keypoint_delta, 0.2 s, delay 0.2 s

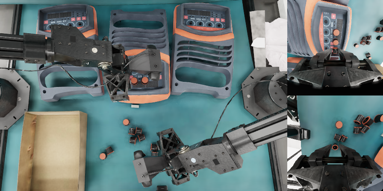R 83 660 -58, -13 99 -4, -30 0 96, 31. L -56 582 165, 11 99 2, 10 1 -99, 20. Camera 675, 1 98 20, 100 -1 0

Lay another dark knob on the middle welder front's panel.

R500500500492501524507501476 L500501502501501485497501511
